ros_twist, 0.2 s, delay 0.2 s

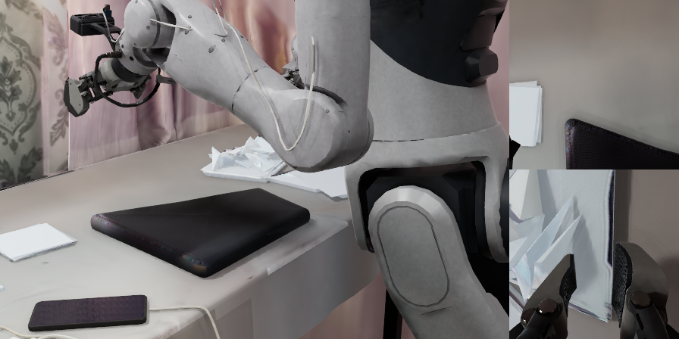R 474 -292 43, 17 53 -83, 32 -83 -46, 26. L 454 235 224, 79 -13 -60, -16 -99 1, 121. Camera -445 994 451, 57 -77 -30, -80 -60 0

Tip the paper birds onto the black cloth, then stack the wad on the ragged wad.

right_twist: {linear: {x: -0.002, y: -0.003, z: -0.023}, angular: {x: -0.01, y: 0.01, z: 0.01}}
right_gripper: {position: 0.025}
left_twist: {linear: {x: 0.000, y: 0.000, z: 0.000}, angular: {x: 0.00, y: 0.00, z: 0.00}}
left_gripper: {position: 0.121}
